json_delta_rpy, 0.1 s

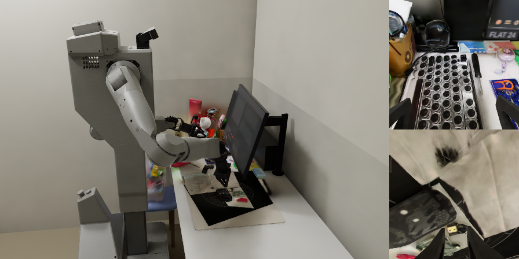R 477 -252 43, 23 2 -97, 45 88 12, 23. L 440 235 131, 92 -3 -38, -2 -100 2, 89. Camera 113 -1745 893, 13 93 -34, 99 -14 0

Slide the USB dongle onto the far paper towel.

{"right": {"position": {"x": -0.5, "y": -0.8, "z": 0.0}, "rotation": {"roll": -0.1, "pitch": 0.0, "yaw": 0.1}}, "left": {"grip": 1.00}}
